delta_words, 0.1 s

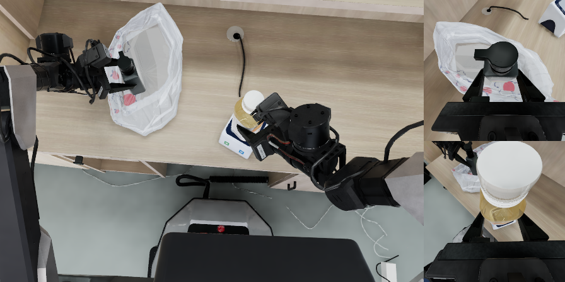R 86 626 197, -52 59 61, 77 1 64, 60. L -224 754 361, 77 55 31, 38 0 -93, 60. Camera 837, 0 97 23, 100 0 0

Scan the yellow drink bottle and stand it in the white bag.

R left 1 up 8 away 4 tipaway 1 tipleft 1 close 41 L right 1 near 2 tipaway 0 close 41
